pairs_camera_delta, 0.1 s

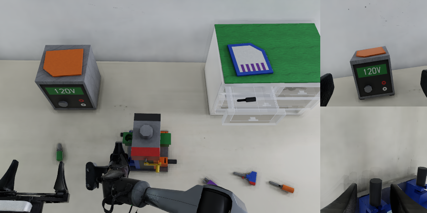R -131 185 843, -9 -6 99, 2 -100 -5, 36. L -292 144 614, 0 -89 45, 99 6 11, 99. Camera 865, 0 -51 -86

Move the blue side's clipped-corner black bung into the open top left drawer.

R: position x=+0 y=-3 z=+11 rotation rx=+0.1 ry=+0.2 rz=+0.3 grip=+1 | L: position x=+0 y=+0 z=+0
